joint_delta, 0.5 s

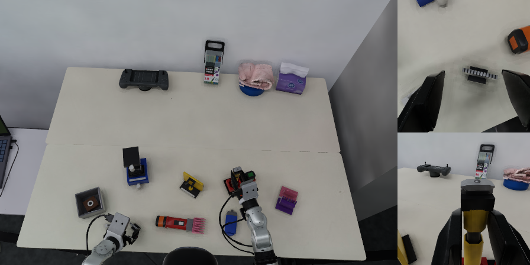R joints -20 -26 3 -8 25 15 9, 389 -131 141, 93 37 -2, 37 -93 1, 22. L joints 21 56 23 -42 -57 56 -5, 210 221 60, 63 -26 -73, -35 -94 3, 60. Camera 26 -6 1099, 47 1 -88, 4 -100 1

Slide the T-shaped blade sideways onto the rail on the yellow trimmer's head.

R498501494502507499500478 L600529477567680288281501
